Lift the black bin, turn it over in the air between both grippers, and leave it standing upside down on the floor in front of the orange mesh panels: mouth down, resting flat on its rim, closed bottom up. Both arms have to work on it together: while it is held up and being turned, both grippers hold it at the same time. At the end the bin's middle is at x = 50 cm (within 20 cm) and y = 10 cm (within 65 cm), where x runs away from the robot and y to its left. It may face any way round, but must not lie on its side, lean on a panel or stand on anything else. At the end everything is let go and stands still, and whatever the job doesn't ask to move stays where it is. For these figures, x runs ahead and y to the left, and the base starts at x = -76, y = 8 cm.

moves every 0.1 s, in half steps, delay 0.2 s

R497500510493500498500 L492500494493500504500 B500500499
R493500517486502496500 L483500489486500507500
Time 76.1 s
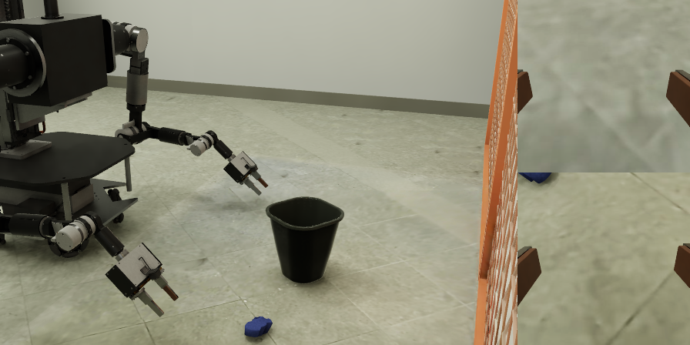C520 R440721589568569476467499406074e307680630 L504729815571567476466503406074e373682867 E500541

R488502527483502493500 L480500486480500511500
R486500534478502493500 L476500485477500514500
R483502542474500492500 L473498482474500515500
R481502549473498488500 L468500479472500518500
R475504557474496486500 L465500478471502520500
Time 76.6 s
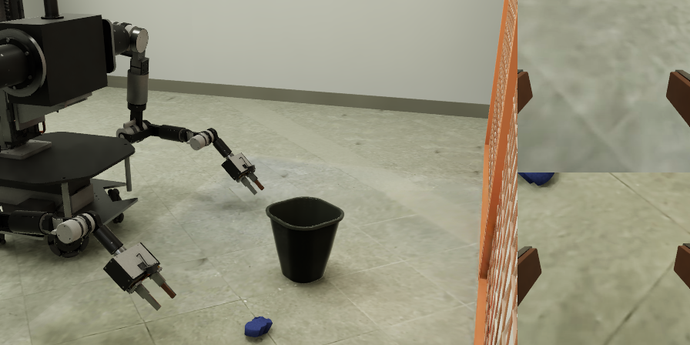C520 R437721594571560463465484408074e301682640 L498729811564568464466483407074e373681872 E500541

R475502563473492482500 L464500476470502523500
R473506570479484476500 L462498475469502526500
R471506575483476470500 L457498473468504530500
R470506572488470466500 L454498471470502536500
R471506569494464464500 L454496469469502540500
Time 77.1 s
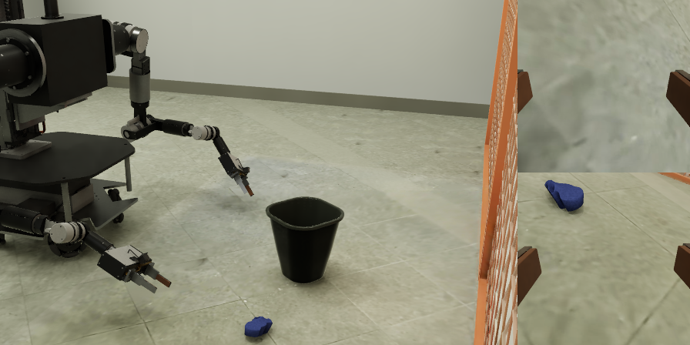C520 R432719611586532460469468410074e286682656 L488729803547567442473448419074e377679883 E500541

R473506564497460465500 L450494464469500546500
R475506562499456466500 L445494464469498553500
R476504561500452468500 L442492461469498559500
R478504560500450470500 L441490457473496564500
R478502567500444477500 L444488454475494568500
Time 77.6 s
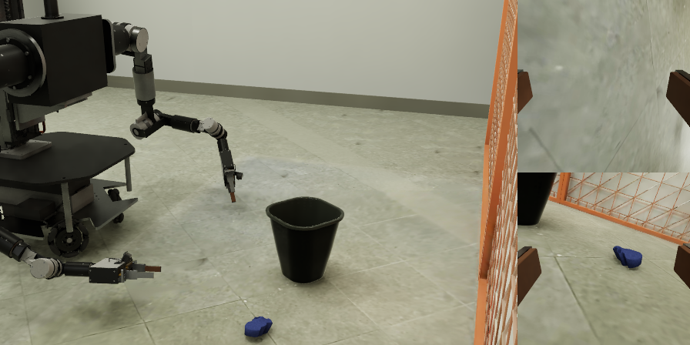C520 R425719632600496497496471404074e277681645 L472728793516560422505421439074e384676889 E500541

R478502573499440484500 L442488454475492570500
R476500578498432494500 L442486454479492568500
R475500582498426505500 L442486454480494570500
R479500575497434516500 L446484455481494568500
R482500565498442524500 L446484455482496565500
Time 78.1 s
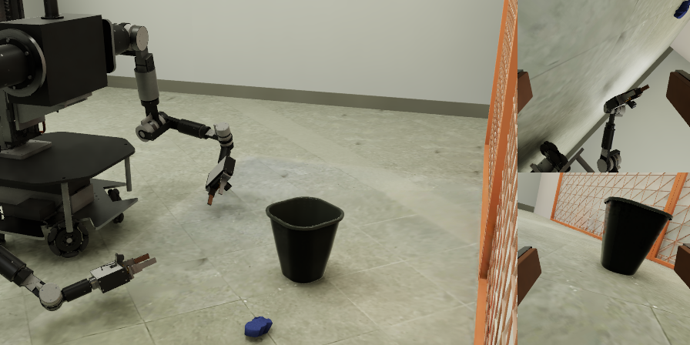C520 R417718654582481554548470417074e290680622 L455725780486541410562432460074e390676882 E500541

R482498557498448526500 L448486459485498560500
R487498549498452526500 L452486459486496558500
R489498542500460523500 L458486464488496553500
R492500537501466523500 L461488467490498546500
R491500530503472520500 L467492473492498539500
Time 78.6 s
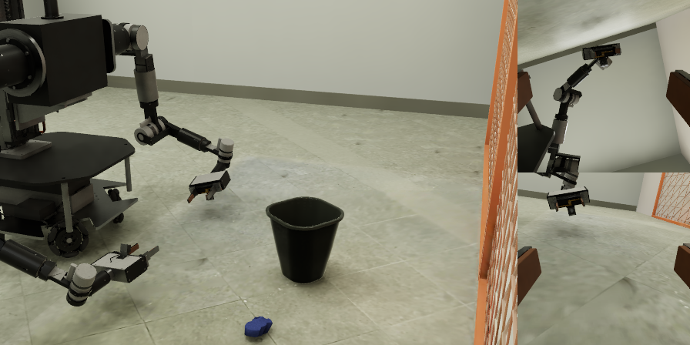C520 R412719670545496589588487454074e307674607 L440721769473513405592475470074e390679872 E500541

R497498522501480515500 L471492478494498532500
R498498511500490506500 L485496488497500516500
L497500497
hold
hold
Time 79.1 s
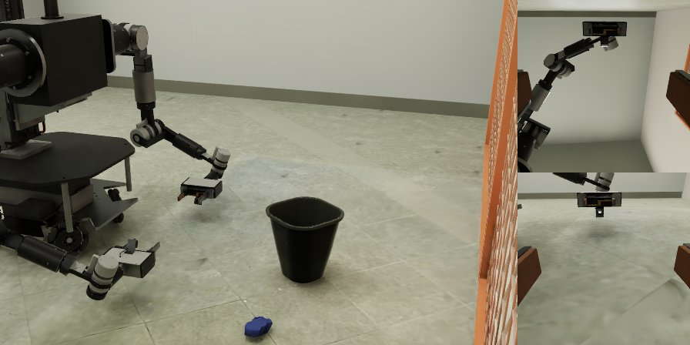C520 R410718676528500596596500472074e319672605 L434719764472500404596500472074e387680867 E500541

hold
B505500500
B510501500
B515501500
B518501500
B520501500
B520501500
B520501499
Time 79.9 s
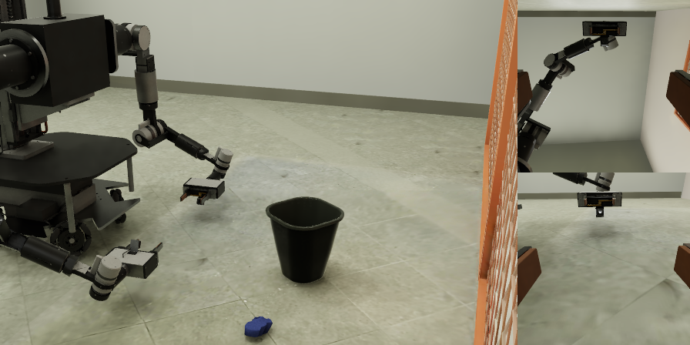C520 R414718675528500596596500472074e322672604 L437719762472500404596500472074e391680866 E500541

B520502500
B519502500
B519502499
B519502500
B520502500
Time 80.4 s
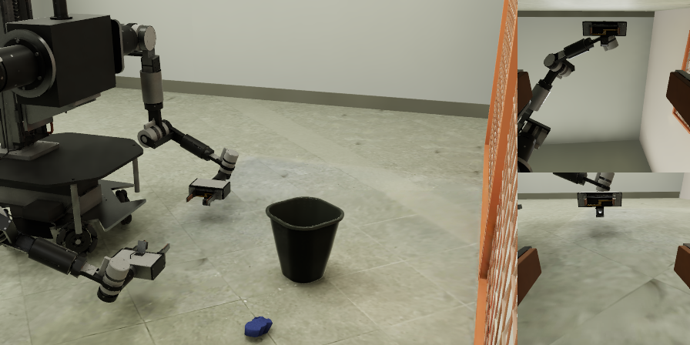C520 R419718673528500596596500472074e327672602 L442719761472500404596500472074e396680865 E500541

B520502500
B520503500
B520503500
B520503500
B520503500
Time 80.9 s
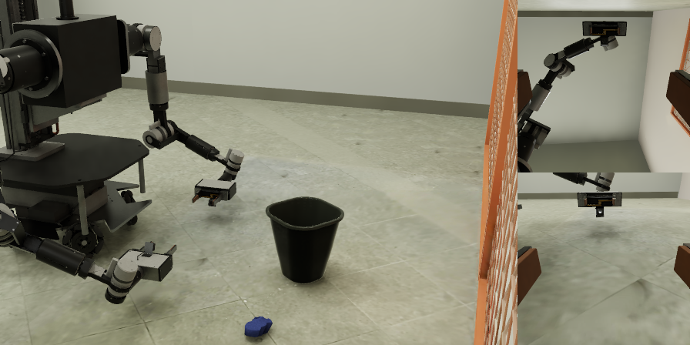C520 R425718672528500596596500472074e333672601 L448719759472500404596500472074e402680863 E500541

B520502500
B519502500
B519502500
B519502500
B520503500
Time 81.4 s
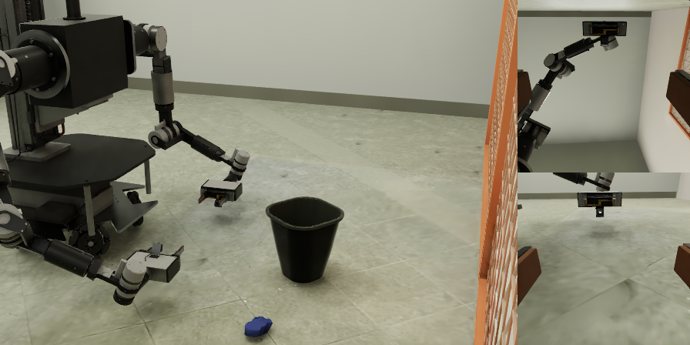C520 R431718670528500596596500472074e339672599 L454719757472500404596500472074e408680861 E500541

B520503500
B520503500
B520503500
B520502499
B519502500
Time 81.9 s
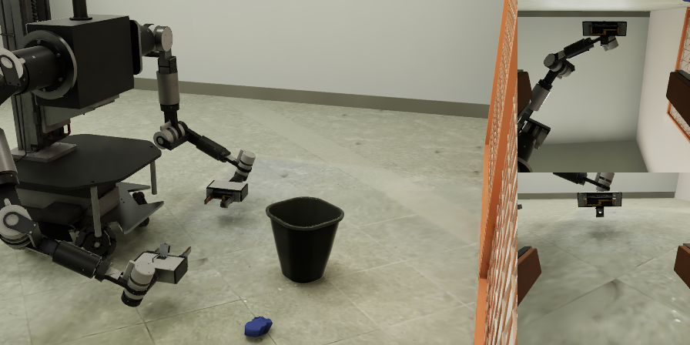C520 R436718668528500596596500472074e345672597 L460719755472500404596500472074e413680859 E500541

B519502500
B519502500
B520503500
B520503500
B520503500
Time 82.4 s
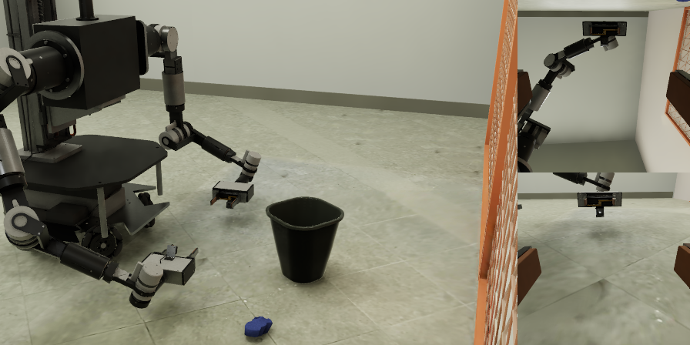C520 R442718666528500596596500472074e350672595 L465719754472500404596500472074e419680857 E500541

B520503500
B520502500
B520502500
B519502500
B519502500
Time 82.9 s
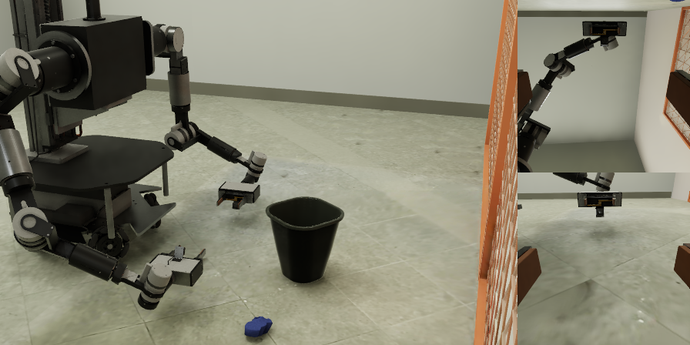C520 R448718665528500596596500472074e356672594 L471719752472500404596500472074e425680856 E500541

B519503500
B520503500
B520503500
B520503500
B520502500
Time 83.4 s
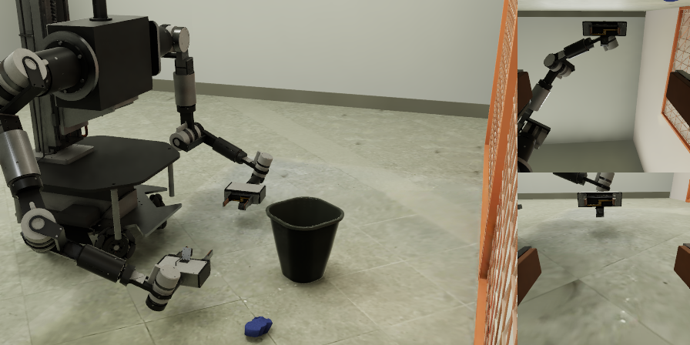C520 R454718663528500596596500472074e362672592 L477719750472500404596500472074e431680854 E500541

B520502499
B520502499
B520502500
B519503500
B519503500
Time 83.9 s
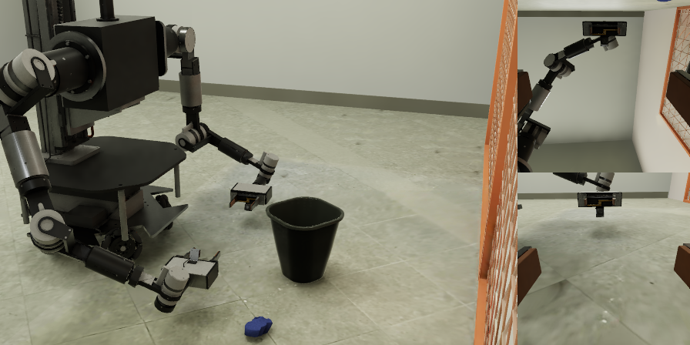C520 R460718661528500596596500472074e369672590 L484719748472500404596500472074e437680852 E500541

B519503500
B519503500
B520502500
B520502500
B520502500
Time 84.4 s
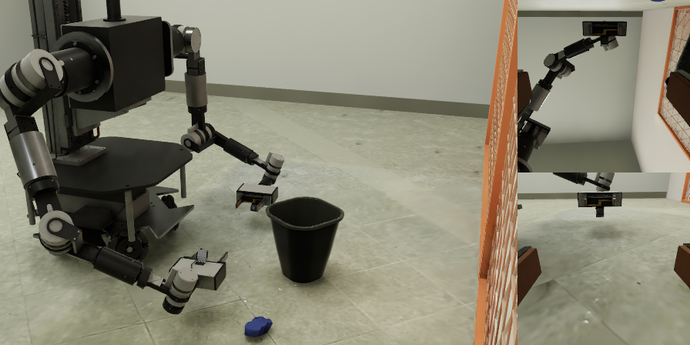C520 R465718659528500596596500472074e374672588 L489719747472500404596500472074e443680850 E500541

B520502500
B520503500
B520503500
B520503500
B519503500
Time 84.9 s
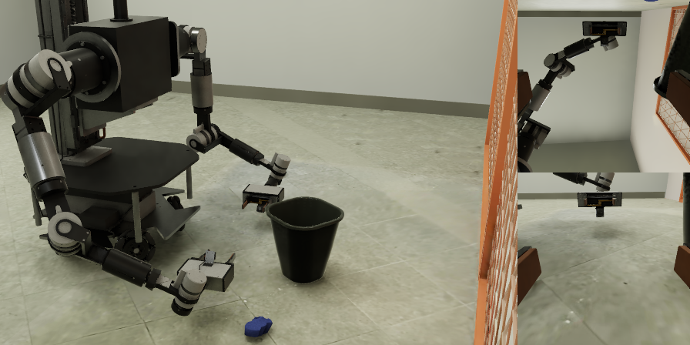C520 R471718658528500596596500472074e380672587 L495719745472500404596500472074e448680849 E500541

B519502500
B519502500
B520502500
B520502500
B520503500
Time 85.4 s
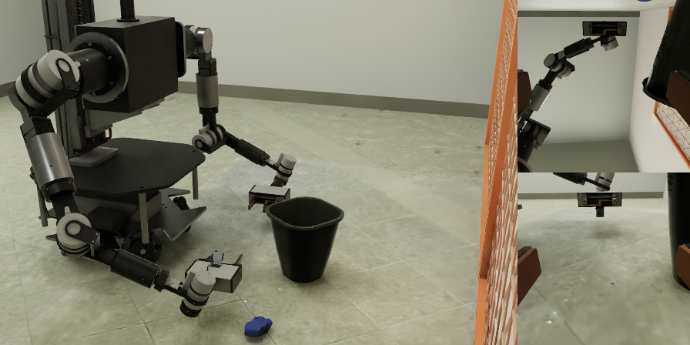C520 R477718656528500596596500472074e385672585 L500719743472500404596500472074e454680847 E500541

B520503500
B520503500
B520503500
B520502500
B519502500
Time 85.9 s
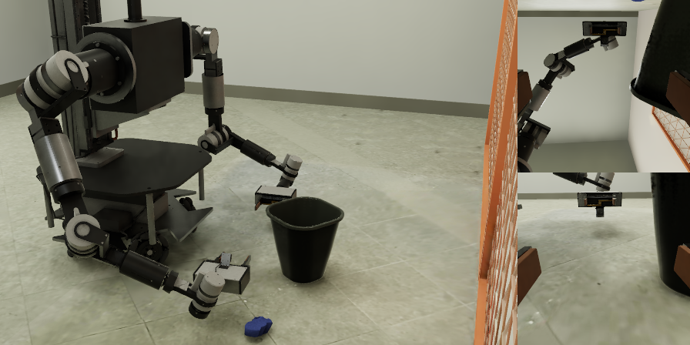C520 R483718654528500596596500472074e391672583 L506719741472500404596500472074e460680845 E500541

B519502500
B519502500
B519503500
B520503500
B520503500
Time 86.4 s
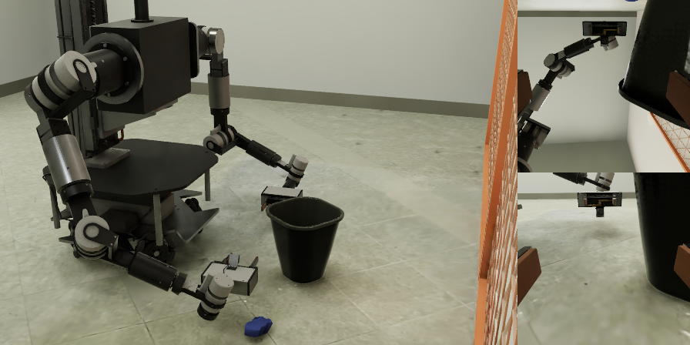C520 R488718652528500596596500472074e397672581 L512719740472500404596500472074e466680843 E500541

B520503500
B520502500
B520502500
B520502500
B520502500
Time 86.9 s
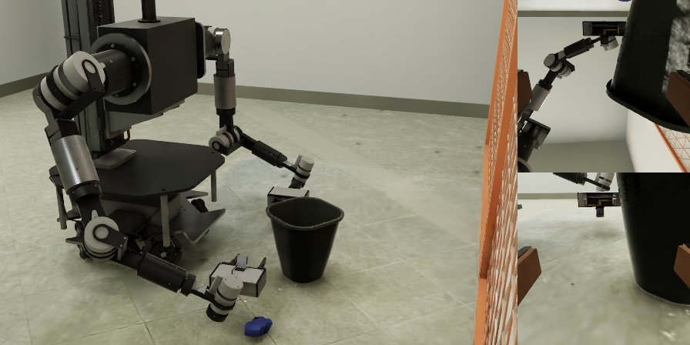C520 R494718651528500596596500472074e403672580 L518719738472500404596500472074e472680842 E500541

B519503499
B519503499
B519503500
B520503500
B520502500
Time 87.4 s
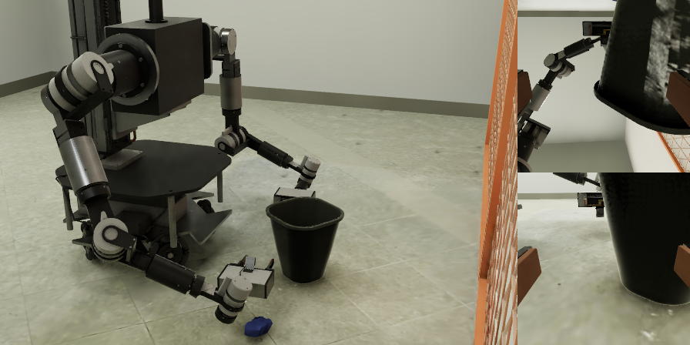C520 R500718649528500596596500472074e409672578 L524719736472500404596500472074e477680840 E500541

B520502500
B520502500
B520502500
B520503500
B519503500
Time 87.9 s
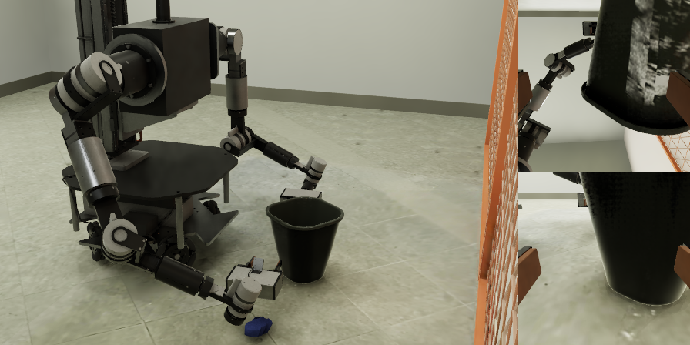C520 R506718647528500596596500472074e414672576 L529719734472500404596500472074e483680838 E500541

B519503500
B519503500
B519502500
B520502500
B520502500
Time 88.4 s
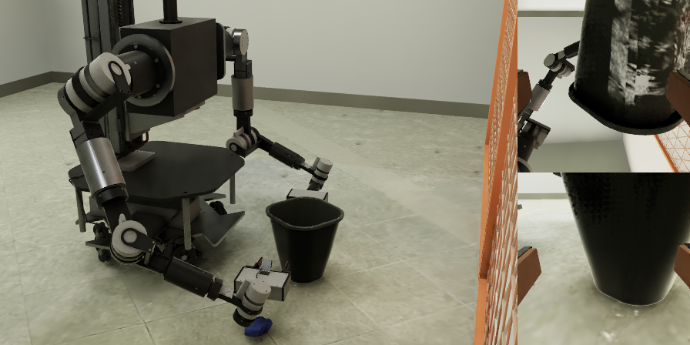C520 R512718645528500596596500472074e420672575 L535719733472500404596500472074e489680836 E500541

B515502500
B510502500
B505502500
hold
hold
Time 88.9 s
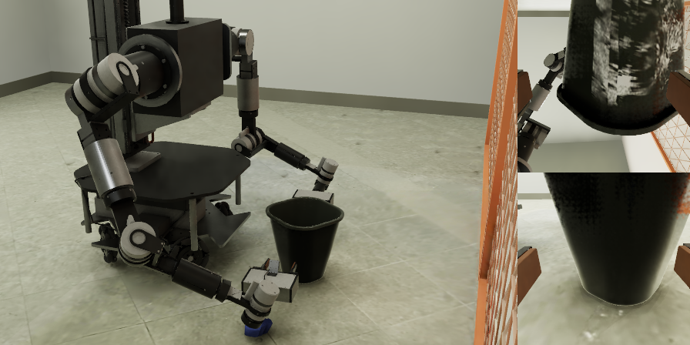C520 R516718644528500596596500472074e425672573 L540719731472500404596500472074e494680835 E500541

hold
R511504507 L504502486
R520508514 L507506470
R530508526502498499500 L508508449
R538510536 L508510432
R537508540 L505506428
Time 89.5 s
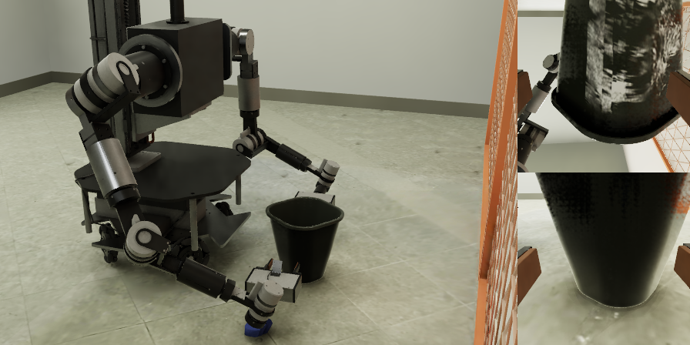C520 R519720646528500596596500472074e429672576 L541720726472500404596500472074e496680831 E500541

R533506540 L501504430
R522504528 L498504450
R512502517 L498500469
R505502509 L499500485
hold
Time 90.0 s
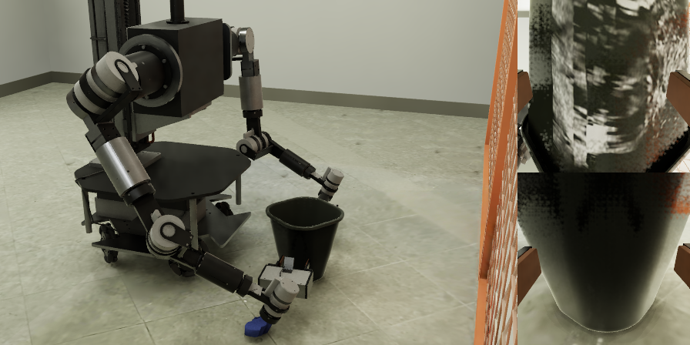C520 R527722655527499596596500473074e439671584 L542722710472500404596500472074e500679819 E500541

hold
hold
R502500506 L499500492
R505500513 L497500484
R505498520 L493500481
R505498521 L493500479
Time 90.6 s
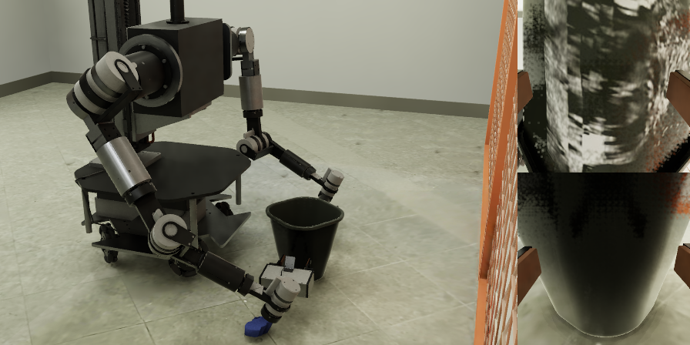C520 R528722657527499596596500473074e440671585 L541722708472500404596500472074e500679817 E500541

R503500516 L496500482
R502500512 L497500486
R503500509 L497500491
R502500506 L498500494
hold
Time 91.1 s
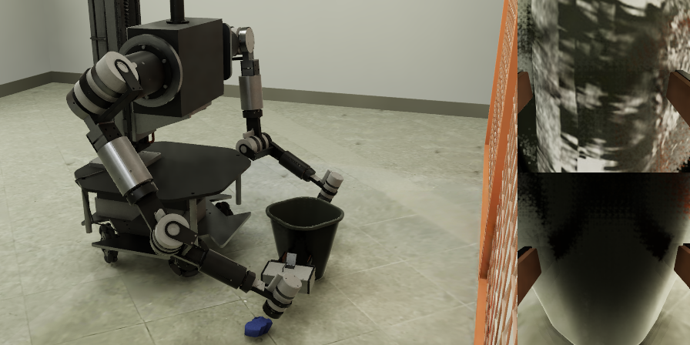C520 R529722661527499596596500473074e441672587 L540722703472500404596500472074e500679814 E500541

R501500502
R501500502501500502495 L500500500500500500495
R500500500501500502495 L500500500500500500495
R500500500500500500495 L500500500500500500495
R500500500500500500495 L500500500500500500495
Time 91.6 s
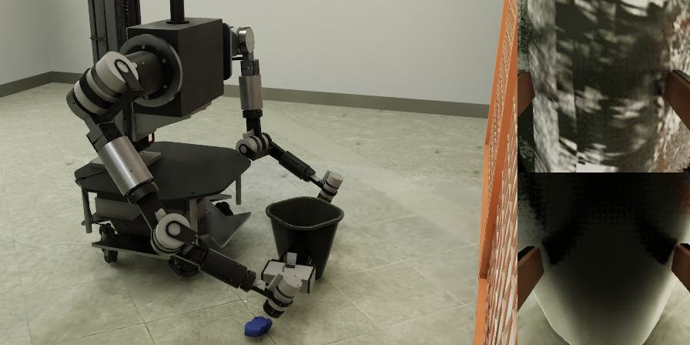C520 R529722662527499596596501473070e441672588 L540722702472500404596500472070e500679814 E500541

R500500500500500500495 L500500500500500500495
R500500500500500500495 L500500500500500500495
R500500500500500500495 L500500500500500500495
R500500500500500500508 L500500500500500500495
L500500500500500500508
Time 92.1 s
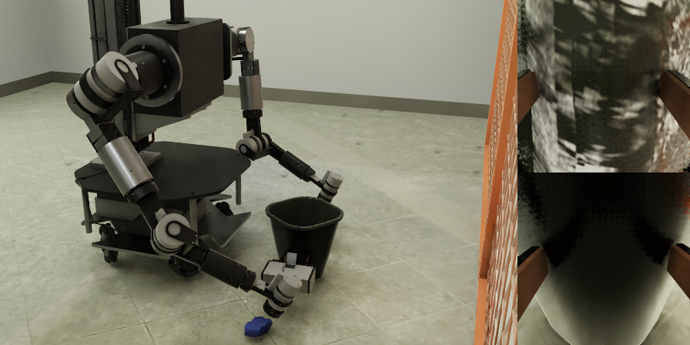C520 R529722662527499596596501473066e441672587 L540722702472500404596500472066e500679814 E500541

R500492500 L500492500
R500484500 L500484500
R500476500 L498476501
R500468500 L498470501
R497474499 L498476501
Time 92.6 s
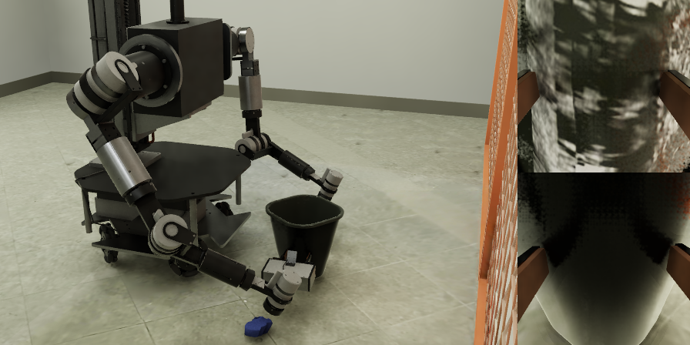C520 R530719662527500596596501473065e440672586 L540719702472500404596500472066e499679814 E500541

R497482499 L498482501
R500492500 L500490500
hold
hold
hold
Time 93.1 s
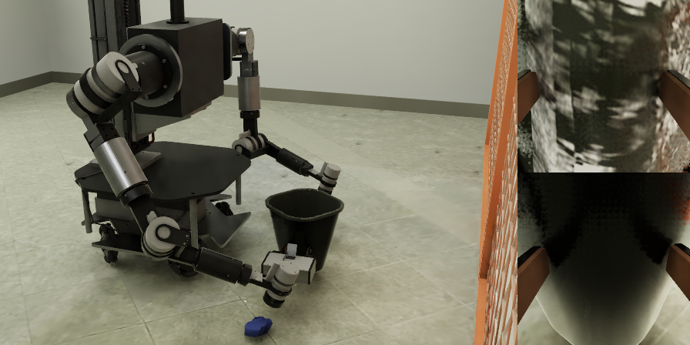C520 R530714661527500596596501473065e437672582 L540714703472500404596500472066e497680816 E500541

hold
B506503500
B511504501
B515505501
B518505502
B519506502
B520506502
B520506502
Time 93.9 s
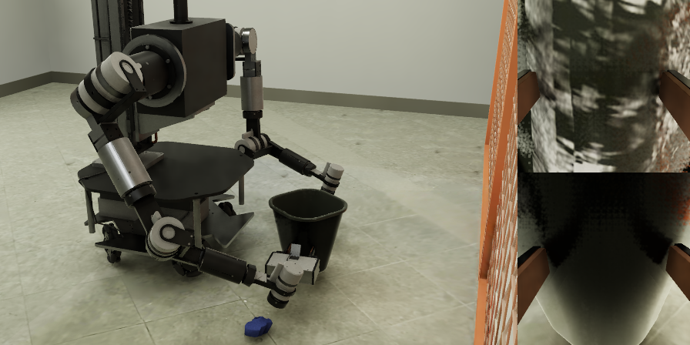C520 R533714661527500596596501473065e441672582 L544714702472500404596500472066e500680816 E500541

B520506502
B520505502
B519505502
B519505502
B519505502
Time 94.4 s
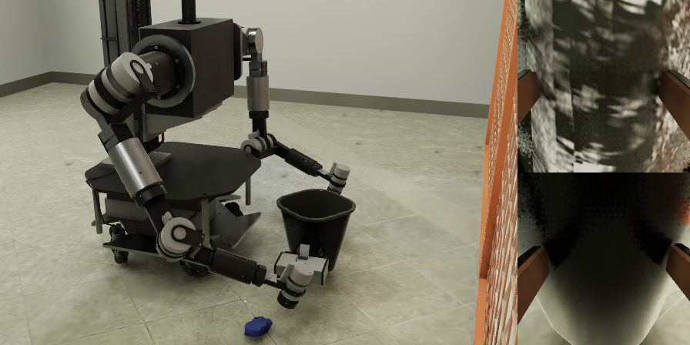C520 R540714661527500596596501473065e447672581 L550714702472500404596500472066e506680815 E500541

B519506502
B520506502
B520506502
B520506502
B519505502
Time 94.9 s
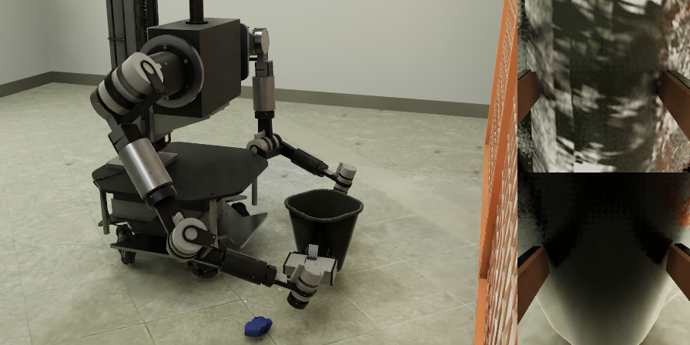C520 R546714660526500596596501474065e454672580 L556714701473500404596500473066e512680815 E500541

B519505502
B519505503
B519506502
B520506502
B520506502
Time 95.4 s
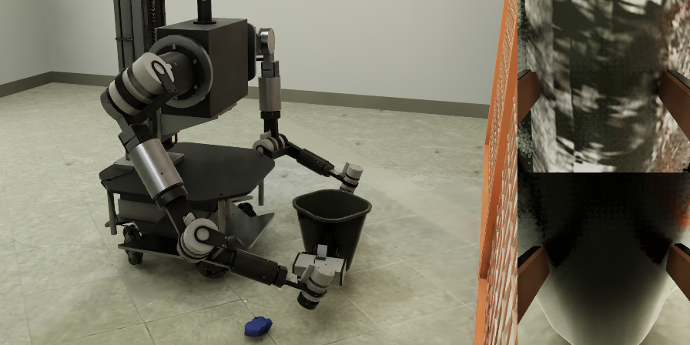C520 R552714660526500597597501474065e460672580 L562714701473500404596500473066e517680815 E500541

B520506503
B519505503
B519505502
B519505502
B519506502
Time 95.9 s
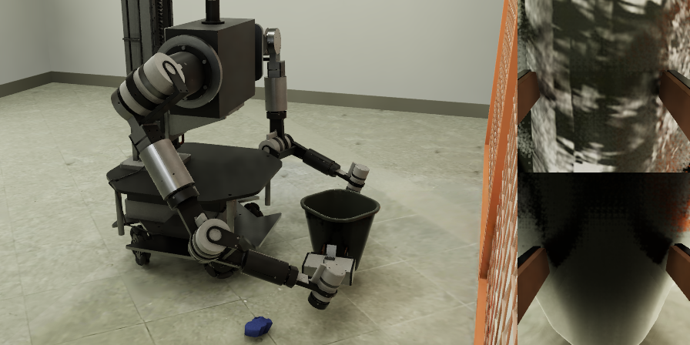C520 R558714660525500597597501475065e467672579 L568714701474500404596500474066e523680814 E500541

B520506503
B520506503
B520506502
B520505502
B519505502
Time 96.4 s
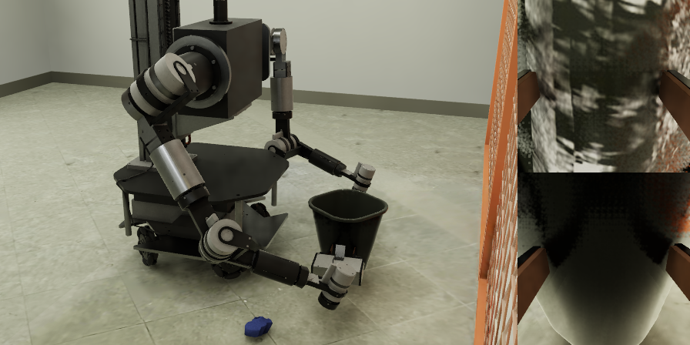C520 R564714660525500597597501475065e473672579 L574714701474500403597500474066e528680814 E500541

B519505502
B519505502
B519506502
B520506503
B520506503
